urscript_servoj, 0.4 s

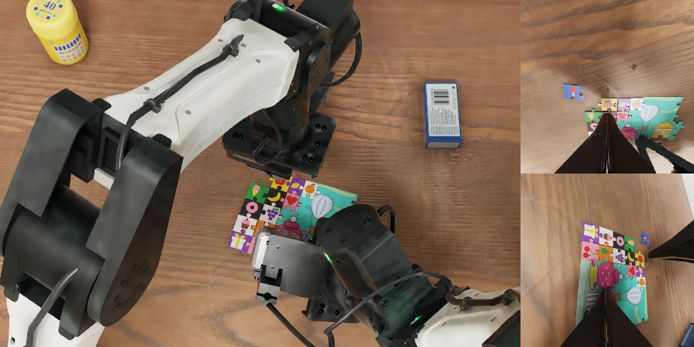R joints 43 104 29 33 2 -44, 281 12 15, 55 49 -68, 83 -21 52, 0. L joints -30 129 98 -62 0 -12, 361 43 34, -4 3 -100, -30 -95 -1, 0. Camera 5 1 850, 39 7 -92, 6 -100 -5
servoj([0.7580, 1.8201, 0.5051, 0.5705, 0.0273, -0.7666]) # right
rq_move(255) # right
servoj([-0.5157, 2.2520, 1.7140, -1.0873, 0.0001, -0.2172]) # left
rq_move(255) # left

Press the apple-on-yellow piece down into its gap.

servoj([0.7533, 1.8537, 0.4820, 0.5425, 0.0141, -0.7705]) # right
servoj([-0.5162, 2.2598, 1.6928, -1.0210, 0.0128, -0.2202]) # left
